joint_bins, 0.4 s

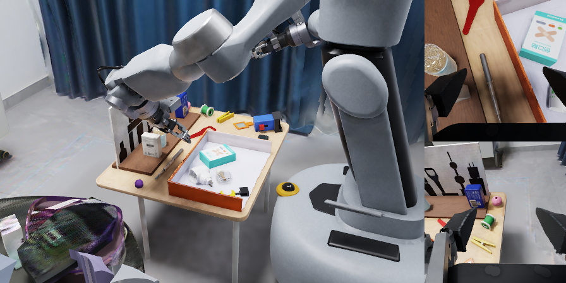R joints -63 17 -35 107 61 31 29, 387 -310 211, 88 14 -46, 11 -99 -10, 73. L joints 16 -59 45 -55 -10 -14 61, 454 90 95, -16 -60 -79, -96 29 -2, 91. Camera -54 1102 756, 32 -80 -51, -93 -36 -1

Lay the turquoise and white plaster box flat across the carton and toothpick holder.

128 128 128 128 128 128 128 191 127 125 142 106 149 132 130 236
